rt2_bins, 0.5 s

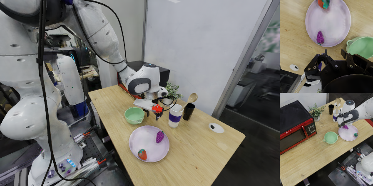R 473 -163 124, 8 -3 -100, -23 97 -5, 61. Camera 67 -484 606, 58 64 -51, 74 -68 0

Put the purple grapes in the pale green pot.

0 125 87 116 130 136 127 56
